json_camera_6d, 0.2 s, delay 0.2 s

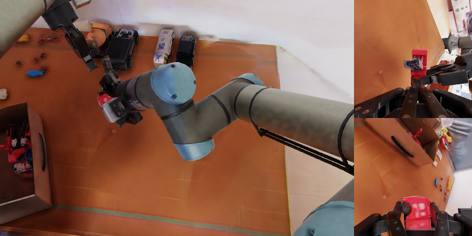R -179 -44 804, -59 6 81, -47 -83 -28, 55. L -226 -139 801, 47 83 31, 41 11 -91, 0. Camera 856, -5 -52 -85
{"right": {"position": [-0.179, -0.044, 0.804], "rotation": [-0.657, 0.549, -0.516, -0.474, -0.834, -0.284], "gripper": 0.055}, "left": {"position": [-0.226, -0.139, 0.801], "rotation": [0.785, -0.550, 0.284, 0.405, 0.109, -0.908], "gripper": 0.000}}

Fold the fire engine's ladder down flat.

{"right": {"position": [-0.179, -0.044, 0.804], "rotation": [-0.658, 0.549, -0.516, -0.474, -0.834, -0.283], "gripper": 0.014}, "left": {"position": [-0.210, -0.136, 0.807], "rotation": [0.785, -0.551, 0.285, 0.406, 0.109, -0.908], "gripper": 0.000}}
